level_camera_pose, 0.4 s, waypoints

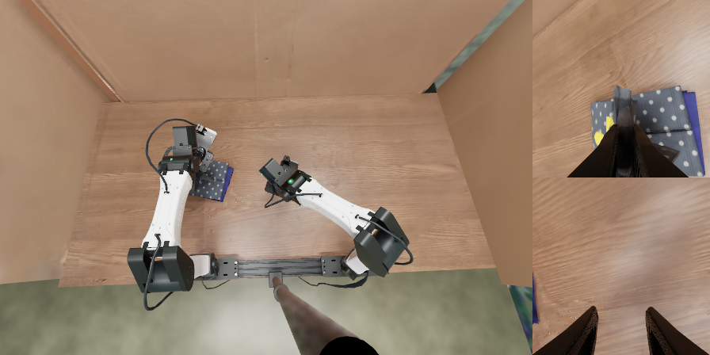R 33 827 259, -15 93 32, 93 24 -27, 39. L -240 737 352, -9 82 56, 88 33 -35, 12. Camera 930, -1 94 33, 100 1 0
R508707315485593532593524473039 L440684338491582556588533465012

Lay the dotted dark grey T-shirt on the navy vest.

R525704314483593531593526475040 L446696335477576561581550469000
